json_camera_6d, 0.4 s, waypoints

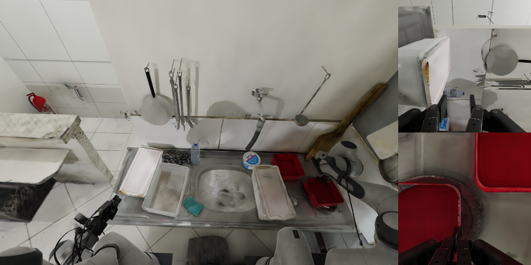R 769 301 1197, 1 68 73, -4 -73 68, 4. L -426 349 967, 42 -69 59, 1 -64 -76, 40. Camera 1162, 1 -65 -76
{"right": {"position": [0.769, 0.301, 1.197], "rotation": [-0.999, 0.036, -0.022, -0.041, -0.728, 0.684], "gripper": 0.004}, "left": {"position": [-0.426, 0.349, 0.967], "rotation": [-0.905, -0.332, 0.265, 0.012, -0.644, -0.765], "gripper": 0.040}}

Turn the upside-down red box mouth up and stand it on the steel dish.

{"right": {"position": [0.763, 0.293, 1.204], "rotation": [-0.997, 0.047, -0.063, -0.077, -0.741, 0.667], "gripper": 0.000}, "left": {"position": [-0.427, 0.349, 0.967], "rotation": [-0.905, -0.331, 0.266, 0.010, -0.644, -0.765], "gripper": 0.040}}
